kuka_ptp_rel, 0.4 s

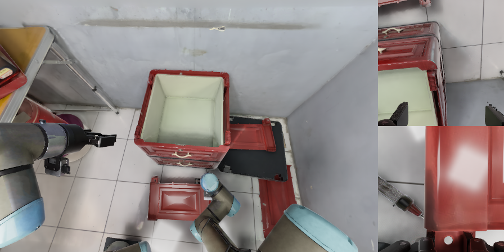R joints -42 -116 -138 -13 85 45, 395 -97 117, 11 0 -99, -7 100 0, 31. L joints -69 -69 -99 -80 78 28, 460 280 646, 42 -5 -91, 13 99 0, 88. Camera 296 -44 1135, 41 7 -91, 9 -100 -4

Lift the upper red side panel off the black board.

R: PTP_REL {A1 6.64, A2 -7.52, A3 3.88, A4 3.15, A5 -1.62, A6 9.61}
R: GRIP(0.3)
